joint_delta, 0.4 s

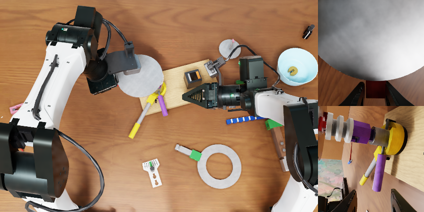R joints 10 114 53 3 -67 18, 349 -42 79, 7 94 -33, 27 -34 -90, 31. L joints -9 107 89 -66 14 63, 368 164 138, 8 -24 -97, -95 -30 -1, 19. Camera 35 35 898, 33 1 -94, 1 -100 0

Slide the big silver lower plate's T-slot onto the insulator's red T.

R500500501500500500499 L489491493500506506482
